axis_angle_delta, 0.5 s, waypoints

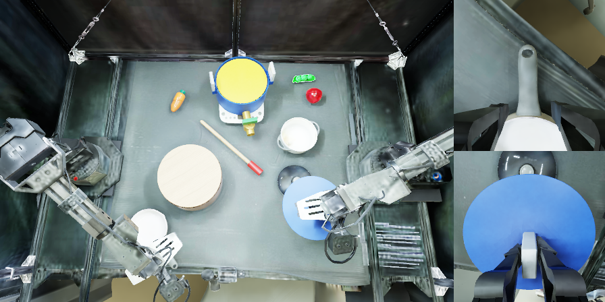R -123 -225 136, -1 0 -100, 18 -98 0, 16. L -257 202 61, 0 0 -100, -64 77 -1, 42. Camera -211 12 924, 29 1 -96, 2 -100 0

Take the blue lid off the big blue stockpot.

right position: -6.6 -3.2 -6.5; rotation: -0.39 0.20 0.90 1.0; gripper: 0.0
left position: 0.0 0.0 0.0; gripper: 4.4
